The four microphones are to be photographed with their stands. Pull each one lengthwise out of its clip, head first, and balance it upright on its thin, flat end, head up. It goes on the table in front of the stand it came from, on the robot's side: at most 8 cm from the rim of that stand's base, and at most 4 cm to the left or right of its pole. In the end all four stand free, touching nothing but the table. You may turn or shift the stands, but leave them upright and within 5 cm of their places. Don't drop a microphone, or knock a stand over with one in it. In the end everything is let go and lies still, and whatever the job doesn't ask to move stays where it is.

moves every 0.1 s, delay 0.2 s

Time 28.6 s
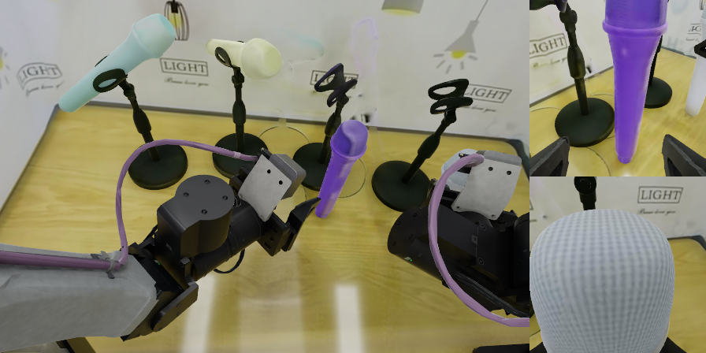C556 R574604316526541588596498473037 L519606313574523563565500424061

R503490501506502499490 L504493497502503499500
R503492501505502499490 L503494499
R502494500503501500490 L502495501
R502496500 L501495502
R501498500 L501495502
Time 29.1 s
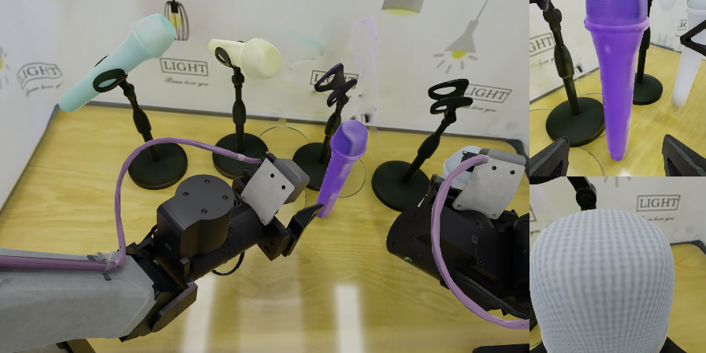C556 R574602316527536589596500471037 L520605311576523560562501421061

L501495502
L501496502
L500497501
L500498501
L500498501
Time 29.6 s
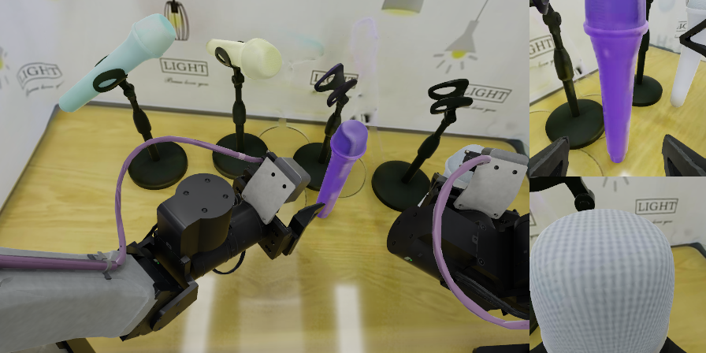C556 R574602316527536589596501471037 L520605312577523560562501421061

L500498501
hold
hold
hold
hold
